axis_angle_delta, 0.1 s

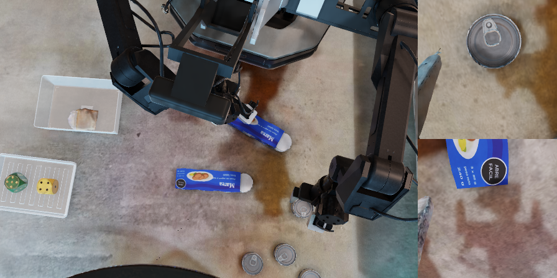R 161 29 116, 4 21 -98, 96 -28 -2, 97. L 357 352 104, 34 2 -94, 2 -100 -1, 97. Camera 434 66 1144, -16 -5 -99, -32 95 0

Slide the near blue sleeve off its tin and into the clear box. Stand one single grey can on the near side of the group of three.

right position: -0.5 1.5 -1.6; rotation: -0.46 0.06 0.89 2.3; gripper: 9.6
left position: 0.5 0.0 -1.4; rotation: -0.13 0.85 -0.51 0.8; gripper: 9.7
